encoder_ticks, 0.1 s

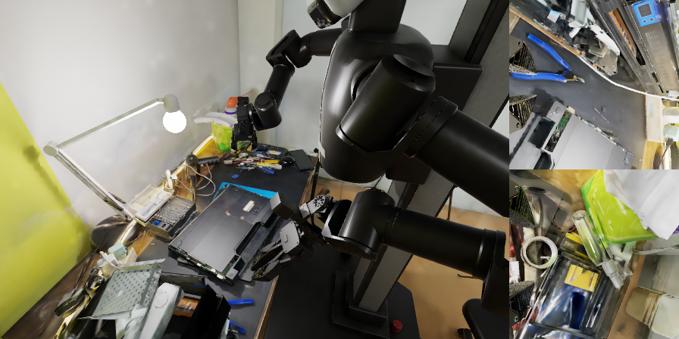R joints -79 -41 120 -111 -155 -65 -70, 421 -293 61, 16 -41 -90, -94 -34 0, 60. L joints 66 23 -3 -149 31 23 50, 190 303 100, 63 35 -69, 36 -92 -14, 22. Camera 85 662 717, 23 -76 -61, -96 -29 0
1150,1580,3414,782,287,1307,1252,60,2802,2309,2013,350,2406,2307,2614,22

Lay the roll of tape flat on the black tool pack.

1183,1566,3344,824,225,1326,1276,60,2802,2309,2013,350,2406,2307,2614,23
